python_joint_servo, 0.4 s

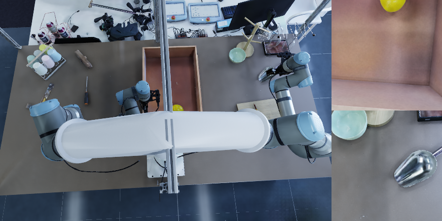R joints 91 -95 100 -80 137 11, 490 -787 241, 17 5 -99, -3 -100 -5, 88. L joints -27 -129 -116 -66 -107 17, 341 111 189, 0 4 -100, -100 -4 -1, 86. Camera -170 -5 1633, 31 -1 -95, -6 -100 0
right.servo_j([1.586, -1.667, 1.738, -1.401, 2.384, 0.195])
right.gripper.move(0.088)
left.servo_j([-0.467, -2.256, -2.029, -1.145, -1.876, 0.302])
left.gripper.move(0.086)

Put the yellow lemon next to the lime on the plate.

left.servo_j([-0.375, -2.513, -1.622, -1.339, -1.820, 0.317])
